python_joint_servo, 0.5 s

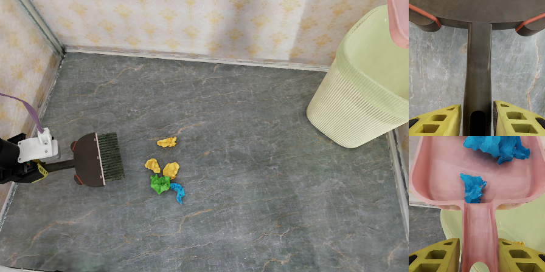R joints -19 97 113 -47 -29 -9, 466 -374 385, 87 22 -45, 19 -98 -11, 25. L joints 33 102 86 -80 12 96, 281 419 121, 1 -22 -97, -90 -42 8, 23. Camera 142 -1 757, 39 4 -92, 9 -100 0
right.servo_j([-0.331, 1.697, 1.976, -0.815, -0.508, -0.163])
right.gripper.move(0.025)
left.servo_j([0.575, 1.773, 1.504, -1.388, 0.205, 1.680])
left.gripper.move(0.023)

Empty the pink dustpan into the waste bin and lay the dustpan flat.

right.servo_j([-0.323, 1.709, 2.001, -0.695, -0.462, 0.864])
right.gripper.move(0.000)
left.servo_j([0.576, 1.779, 1.511, -1.383, 0.207, 1.680])
left.gripper.move(0.000)
